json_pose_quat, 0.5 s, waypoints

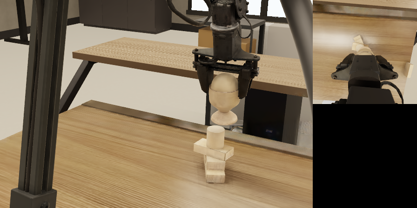R 393 -15 154, 22 2 -98, 6 -100 -1, 47. Camera -192 -234 352, 81 47 -35, 50 -86 0
{"arm": {"position": [0.393, -0.015, 0.154], "rotation": [0.006, -0.993, -0.028, -0.111], "gripper": 0.047}}

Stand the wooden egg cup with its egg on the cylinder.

{"arm": {"position": [0.406, 0.003, 0.145], "rotation": [0.004, -0.993, -0.041, -0.113], "gripper": 0.003}}
